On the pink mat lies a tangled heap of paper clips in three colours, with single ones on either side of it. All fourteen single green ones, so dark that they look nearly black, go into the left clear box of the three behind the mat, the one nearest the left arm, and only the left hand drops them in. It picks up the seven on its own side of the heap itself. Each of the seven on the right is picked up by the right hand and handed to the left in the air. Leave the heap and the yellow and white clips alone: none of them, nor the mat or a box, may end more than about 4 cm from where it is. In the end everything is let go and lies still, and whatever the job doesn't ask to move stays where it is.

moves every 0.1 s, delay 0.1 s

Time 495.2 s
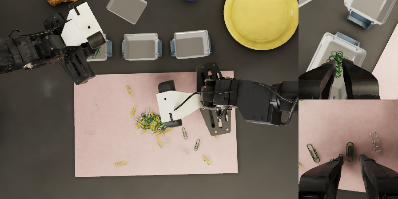C586 R533713261500600500480500598022 L468703291542588522549499413007

R504503500 L496503501
R502501500 L498502500
R502502500 L498501500
R502501500 L498502499
R502501500
L498501500
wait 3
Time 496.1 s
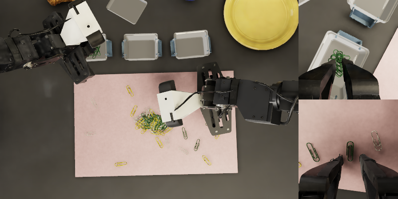C586 R533713261501600500480500598022 L467704291541588522549499413007

hold
R501502500500500500485 L500500499500501501519
R501502500500500500485 L501500500500500500519
R502503498500500499492 L501499500500500500512
R502503496
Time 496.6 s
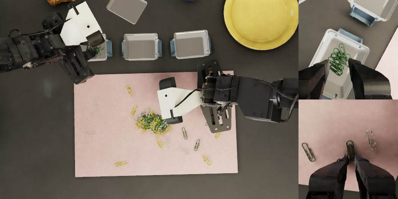C586 R533713263500600500481500598008 L466704291541589522549499413024

R502502496
R501502495
R502503496
R501502496
R501502495
R502503496 L502499500
R501502496 L501499500
R501502495 L501499500
R501502496
R501502496 L501499501
R501502495
R501502496
R501502495
R500496496501500504500 L502492499502502498500
R499490496502501509500 L502485498503503497500
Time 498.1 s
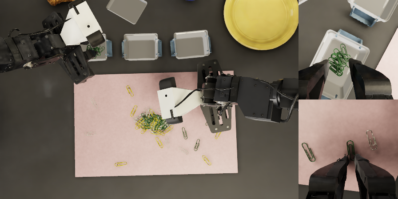C586 R533713263500600500481500598008 L467704291541589522549499413025

R494479496502502515500 L506473493505507495500
R486468498503502519500 L510466487506510494500
R475457500503503523500 L517461477506513493500
R470451500503503524500 L523457470506515493500
